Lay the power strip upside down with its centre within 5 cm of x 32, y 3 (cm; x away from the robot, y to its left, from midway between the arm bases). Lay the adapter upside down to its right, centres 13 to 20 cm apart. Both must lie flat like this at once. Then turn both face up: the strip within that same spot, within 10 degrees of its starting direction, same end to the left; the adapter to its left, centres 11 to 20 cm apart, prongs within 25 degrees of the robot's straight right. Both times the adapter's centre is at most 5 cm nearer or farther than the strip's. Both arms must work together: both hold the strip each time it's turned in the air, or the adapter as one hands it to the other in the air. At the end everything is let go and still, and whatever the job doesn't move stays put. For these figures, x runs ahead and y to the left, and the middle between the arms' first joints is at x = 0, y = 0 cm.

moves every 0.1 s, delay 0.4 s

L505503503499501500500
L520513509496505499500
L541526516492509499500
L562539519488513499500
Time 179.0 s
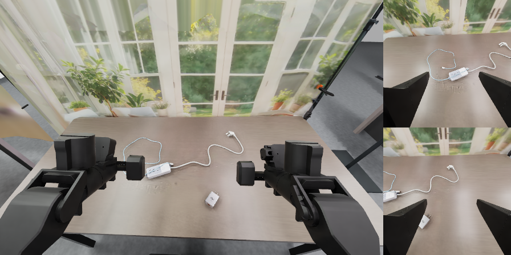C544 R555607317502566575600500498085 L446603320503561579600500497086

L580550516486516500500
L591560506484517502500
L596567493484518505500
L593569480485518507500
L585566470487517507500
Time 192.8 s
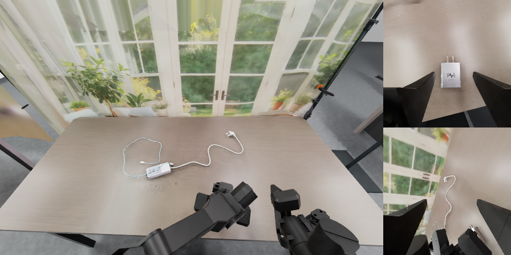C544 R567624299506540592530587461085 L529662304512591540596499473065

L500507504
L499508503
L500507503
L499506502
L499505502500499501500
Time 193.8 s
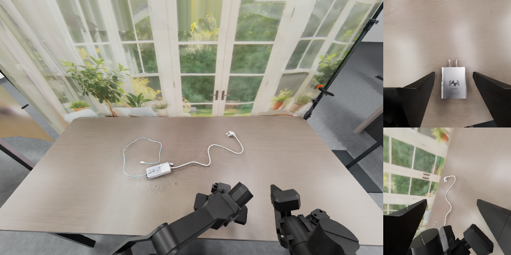C544 R567624299506540592530587461085 L529669306511591540597500474065

L499505501
L500504501
L499504502
L500504502
L500504502
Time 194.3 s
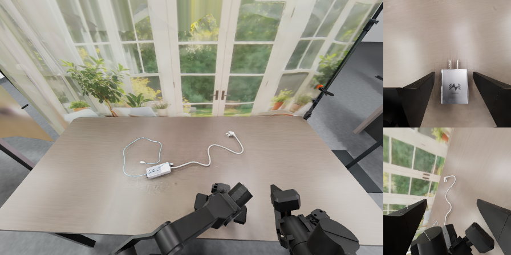C544 R567624299506540592530587461085 L529671307510591540597500474065

L500503501
hold
hold
hold
hold
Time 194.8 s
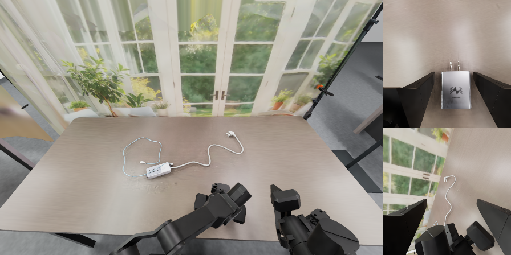C544 R567624299506540592530587461085 L529673308510591540597500474065

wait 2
R501501499501501502500 L500500500500499500460
R502504496501503504500 L500500500500499500461
R501508493502504507500 L500499501500499500475
R498510492502503509500 L501499500500500500487
R494510492502502510500 L500500500500500500488
R491509493502500509500 L499500500500500500488
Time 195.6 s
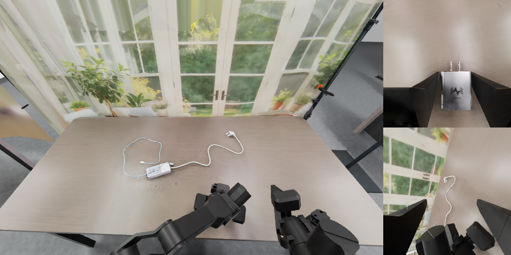C544 R567625299507539592529587461085 L529673308510591540597500475045

R489509494502499508500 L499495499500499499490
R489508494502499507500 L499491498500499498490
R487507495501498507500 L498489499500496494490
R487506495501497506500 L497489498500494490490
R487505496501496506500 L495489497499491486490
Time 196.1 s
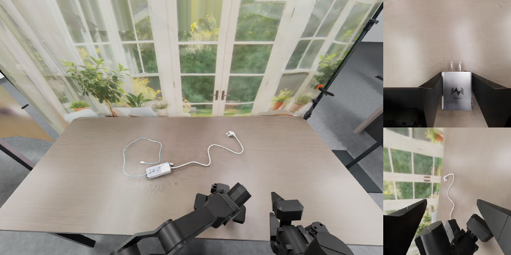C544 R565629295505537593513592463085 L529673308510591540597500475038

R487506496501496505500 L495489496499490484490
R486506496501496505500 L496489495498490482490
R485505496501496505500 L495489496498490482490
R486505497500496504500 L495489496498490481490
R486505497500495504500 L494490495498490481490
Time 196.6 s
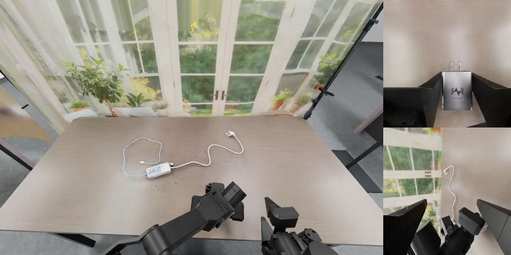C544 R558632292496535594505594465085 L527667307521589541598483487038

R486504497500495504500 L494490495497491481490
R486504497500495504500 L495488495497492481490
R485504497500495504500 L494489495496492481490
R486504497500495504500 L494488495496492481490
R485504497500494504500 L494489494496493481490
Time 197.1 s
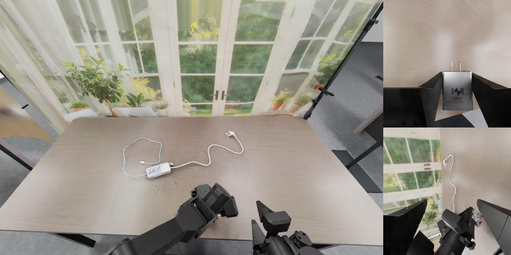C544 R551635291487534593500594466085 L524662304541580544588452505038

R485503497500494503500 L493488495496493481490
R485503497500494503500 L493487495496494480490
R485504498500494503500 L493488495496494480490
R486504498500494503479 L493487494496495480490
R485503498500494503479 L494487494496496481490
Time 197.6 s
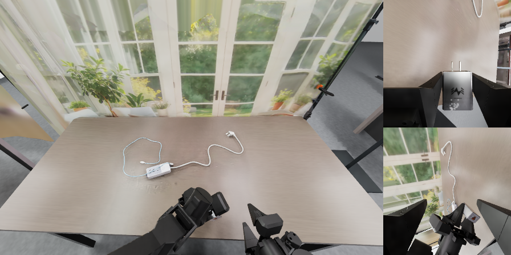C544 R544636290477533592497594466085 L521657302557568546569430518038

R492501499500497502491 L496492496497498489490
R492502499499497502509 L497493497497498490490
R491502498499497502500 L496491497498498488490
R490502498500496502500 L495492496498498488490
R491503498500496502500 L496491496498499489490
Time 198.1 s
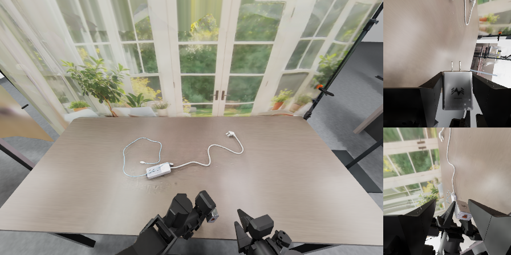C544 R536638288466531589496594466067 L518650299573548549538413530038

R492502499500497501500 L496493497498500490490
R492501499499497501500 L496494497497500490490
R493502499499497501500 L497494498498500492490
R495501500500498501500 L498497497498500495490
R495502499500498501500 L498496498499500496490
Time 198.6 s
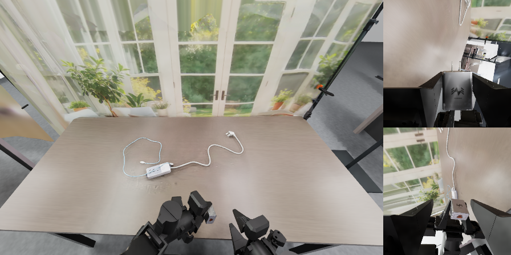C544 R532638288460529587495594466063 L516647298579536549521408534038

R494502499499498501500 L498497498499500496490
R494502499499497501500 L499496500500500496490
R495501499 L499498499499500496490
R497500500500499501500 L499498499
R495502499 L499499500
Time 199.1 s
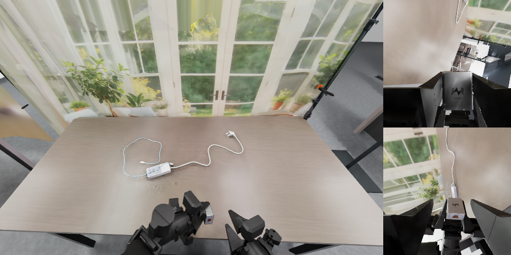C544 R530639287456529585495594465063 L515645297582530549512408537038

R496502500499498501500 L499499500
R495502499 L499499500500500499490
R496501499500498501500
R495501499
R496501499500498501500
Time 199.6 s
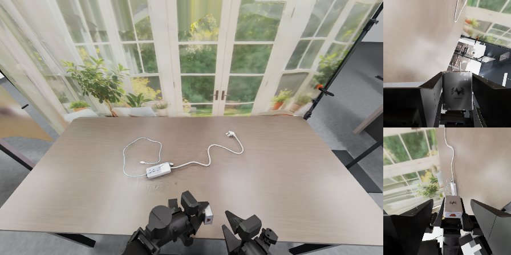C544 R527639287453529583494593464063 L515644296583527549508408538038

R496500500
R497502500499499500500
R496501499
hold
hold
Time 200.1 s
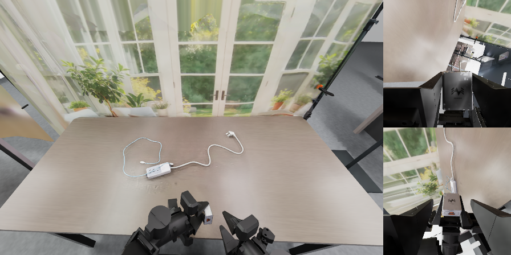C544 R525639287450528582494593464063 L515643296583526549507408537038

hold
hold
hold
hold
hold
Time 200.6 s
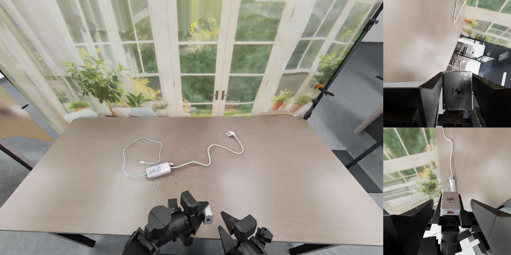C544 R524640286449529581495593464063 L515643296583526549507408537038

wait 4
R496500502500498501500
R491501503500496502500
R488501504500495503500
R486502504499494503500
R486501504499494502500
R485500504499494502500
R486499504500495503500
R490500503500496502500
R493501503500497501500
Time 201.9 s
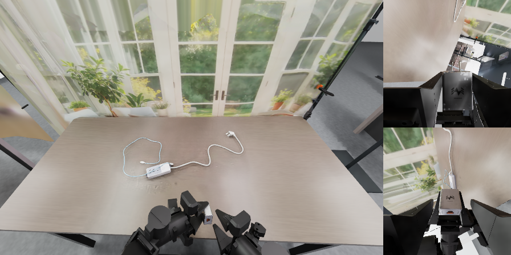C544 R519641288443529577494592461063 L515643296583526549507408537038

R496501501500498501462
R499499501500500500462
R500500500500500500475
R500501500500500500487
R500502499499500500487
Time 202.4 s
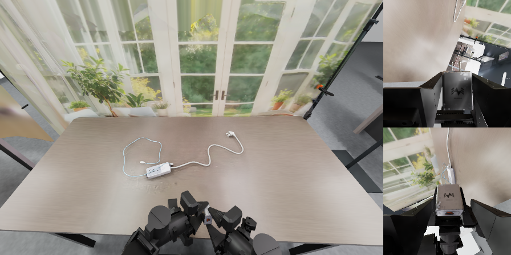C544 R514641290436527572494591460050 L515643296583526549507408537038

R499501499499500500487 L500497500
L500500500500500499527
L500499500500500499527
L500500500500500500520
L499502500
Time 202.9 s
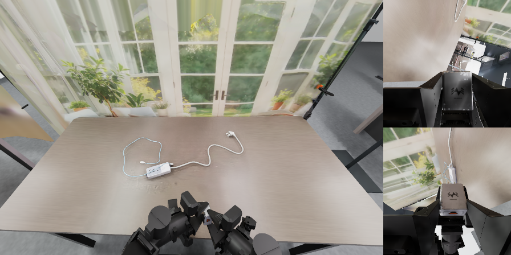C544 R514641290436527572494592460039 L515644296583527548508408538038

hold
hold
hold
hold
L498500498
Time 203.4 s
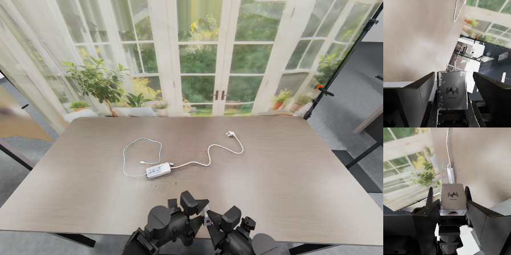C544 R514642290436528572494591459039 L515643296584526548507408538065

L495499497
L491499494
R501500501 L488498493
R503503504504500495490 L488498494501500501500
R505506506506500490490 L488499496502500503500
R506509507508501486490 L489499501505500506500
R507510508509501485490 L490501505506500509500
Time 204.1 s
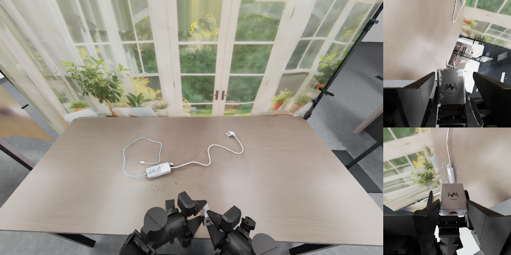C544 R514641290436528572494591459039 L511642295583525549506408538065

R508510509509501484490 L491501509508501512500
R508510509509500484490 L491502511509501513500
R508510509508500484490 L491502512509502513500
R508510509508500484490 L491501512509502513500
R508510509507500483490 L491501512509502514500
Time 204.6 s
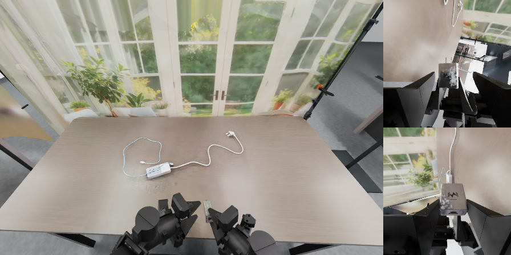C544 R516645293442531575512595470039 L506642295581530551515406531065

R508510509507500483490 L492503512508503514500
R508510509507499483490 L491502512508503514500
R509510510507499483490 L491502512507504513500
R508510509506499483490 L491503512507504513500
R508509509506499483490 L491502512507504513500
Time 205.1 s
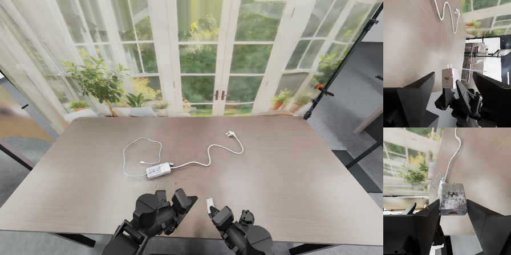C544 R520650297452537579542589484039 L502642302574541553540410514065

R508510509506499483490 L492502511507505513500
R507510509505498483490 L492502512506506514500
R508509509505498482490 L491502512506506514500
R509510509505498482490 L491502511506506513500
R508510509504498482490 L491502511505507512500
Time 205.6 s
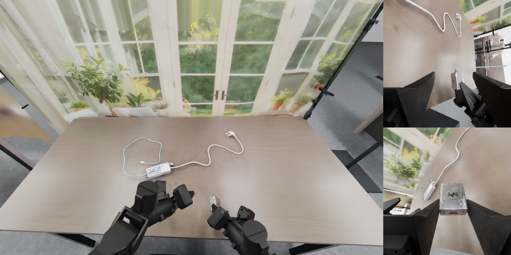C544 R524655301460541582564577493039 L498643307568550553558419501065

R507509510504497482490 L491502512505507512500
R508508510504497482490 L491502512505508512500
R508510508504497482490 L492503511505508512500
R507509509504497482490 L492501512505508512500
R508510509503497482490 L492502512504509512500
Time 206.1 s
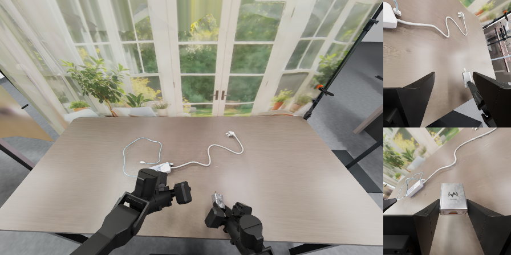C544 R528660306469545584584554502039 L493644313562560551574435486065

R508509509502497482490 L491502511504510512500
R508509509502497482490 L491502511504510511500
R508510508501497483490 L492502512503510511500
R506511507501497485490 L492502512503510510500
R504512505501498490490 L491502511503510510500
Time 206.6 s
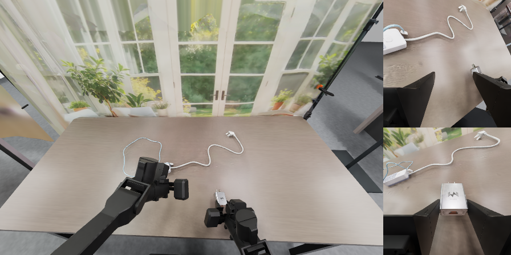C544 R531664310478549584596525511039 L489645319556568547583453470065

R503512503501499494490 L491503511503511510500
R502509501 L491502511502511510500
R500507500 L492502511502511509500
R500504500499500500526 L492502511502512509500
R501503498499500500526 L491502511502512509500
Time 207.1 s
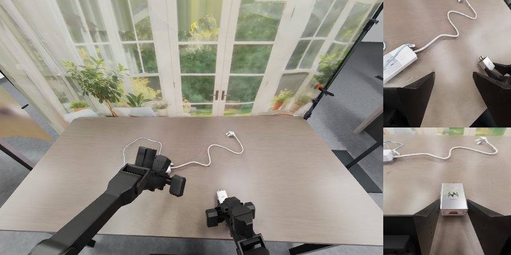C544 R535670313485552584599501516039 L484646325551576541583470453065

R500504498499499500520 L492501512502513508500
L491503512502513508500
R501497497 L491502511502513508500
R501493495 L492502511502513507500
R501489494 L492502511501513506500
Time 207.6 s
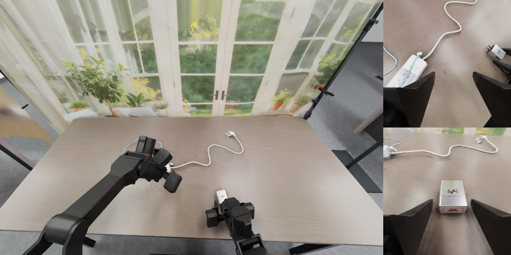C544 R535672313486552584599500516066 L480647330547582533575484435065

R502488494 L491502511501513507500
R501488493 L493502511501514506500
R501489493 L492501512501514506500
R501491495 L491502511501514505487
R501494497 L491502510501514505487
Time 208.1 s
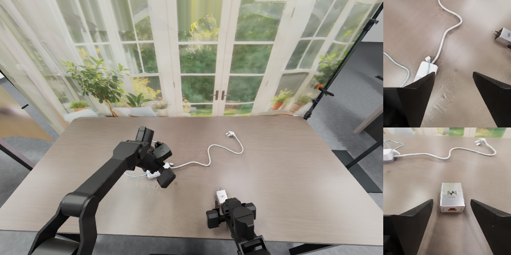C544 R535668312486552585599500517064 L475648336543587525559494420065

R501497499 L491501511501515504500
L492502511500515504500
L493503510500514503500
L493504509500512503500
L495507506500509502500
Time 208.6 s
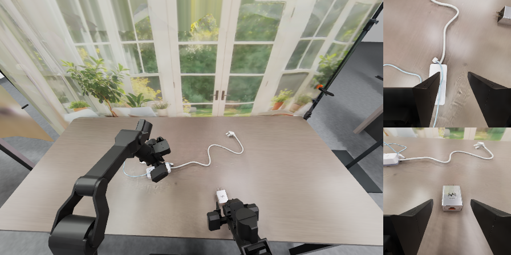C544 R535664309485552584599500517064 L471649342541590516538499407050

L497509504500505501500
L499507502
L500507501
L500508500
L500509499
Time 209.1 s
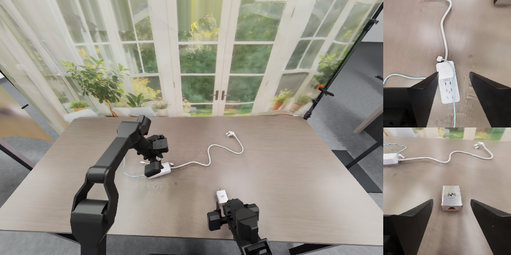C544 R535664309485552584599500517064 L467651346539592508518501402053

L500508500
L500507500
L500506500
L500506499
L500506499
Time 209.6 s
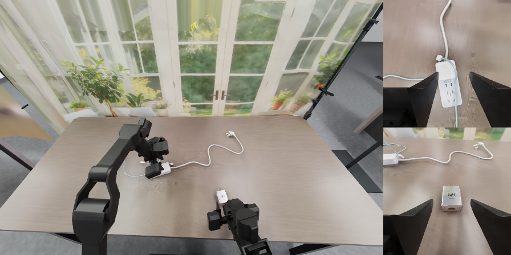C544 R535664309485552584599500517064 L467655347539592507517500402053

L500506499
L501504500
L500504499
L500505499
L500505500
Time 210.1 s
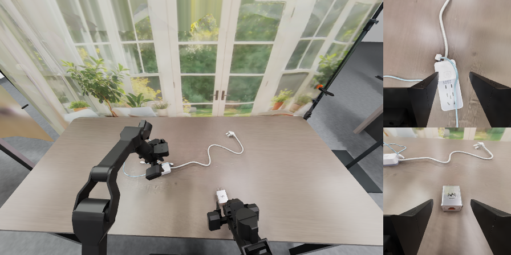C544 R535664309485552584599500517064 L467658346539592507517500402053

L500505500
L500506500
L500505499
L500503500
L501503499
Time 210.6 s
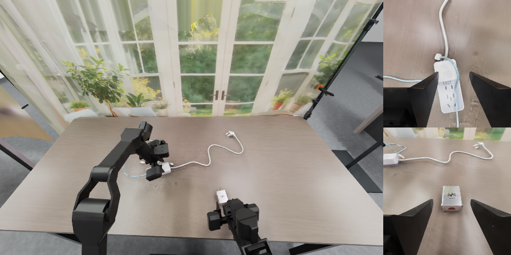C544 R535664309485552584599500517064 L467660347539592507517501402053

L500502500
hold
hold
hold
hold
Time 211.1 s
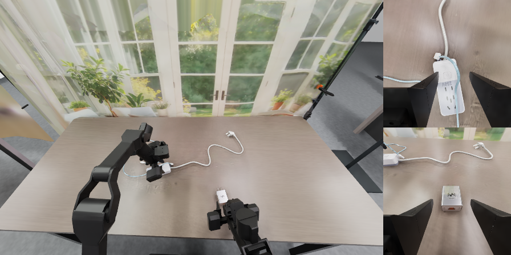C544 R536664309485552584599500517064 L467662346539592507517500402053

L500500500500501500460
L501500499500501500460
L500501500500500500463
L500501499500500500484
hold
hold
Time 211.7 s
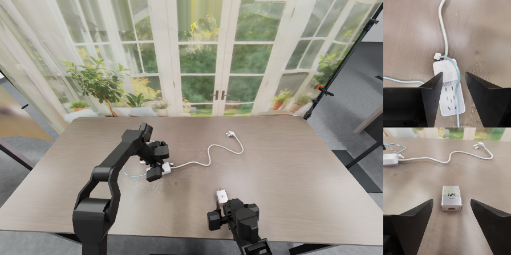C544 R536664309485552584599500517064 L467662346539592507516501401016

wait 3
L500498500
L500497500
L500493502
L500490503
L501492507502500500499
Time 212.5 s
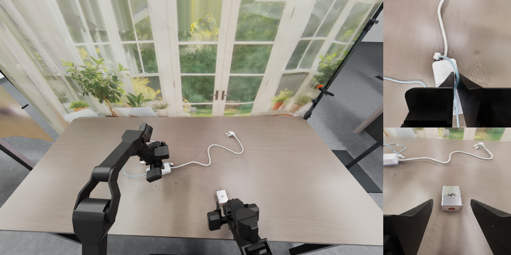C544 R536664309485552584599500517064 L467662346539592507516501401000

L501497511503500499499
L500501514
L501501515503500499499
L502502515503500499499
L501502515503500499499
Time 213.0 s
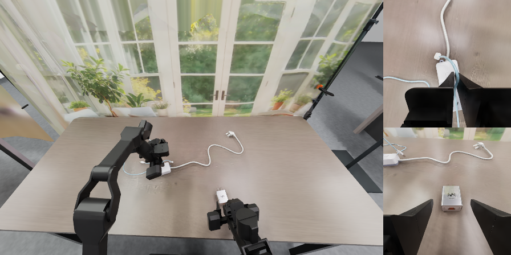C544 R536664309485552584599500517064 L468659348540591508516502401000

L501501515503500499499
L501501515504500500499
L501501514503500500499
L500504510
L500507508
